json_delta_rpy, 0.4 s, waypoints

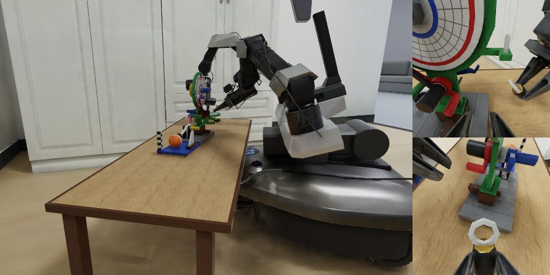R 362 -203 384, -8 56 -82, 97 23 7, 22. L 287 -124 422, 84 0 -53, 0 -100 0, 20. Camera 76 1048 600, 21 -95 -25, -98 -21 0

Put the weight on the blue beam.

{"right": {"position": {"x": 4.8, "y": 36.7, "z": 21.7}, "rotation": {"roll": 24.8, "pitch": 6.8, "yaw": -3.3}, "grip": 0.00}, "left": {"position": {"x": 3.3, "y": 1.3, "z": 0.0}, "rotation": {"roll": 0.0, "pitch": -0.1, "yaw": 0.3}}}
